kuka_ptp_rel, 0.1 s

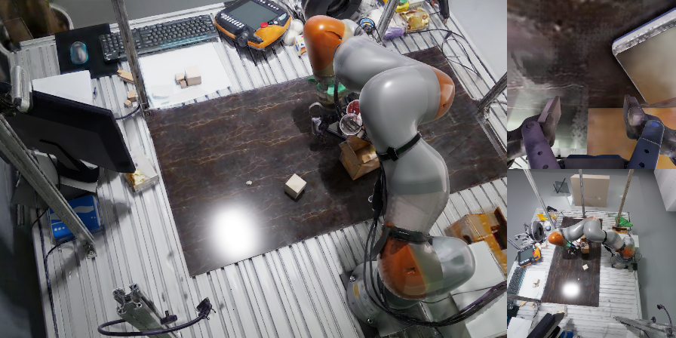R joints -7 60 8 -60 -12 87 -6, 538 -65 42, -43 -8 -90, 17 -99 1, 65. Camera -88 536 1349, 40 -20 -89, -32 -94 7

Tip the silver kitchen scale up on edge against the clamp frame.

PTP_REL {A1 -0.14, A2 -1.13, A3 0.20, A4 -1.55, A5 -0.86, A6 -1.92, A7 -1.46}
GRIP(64.4)
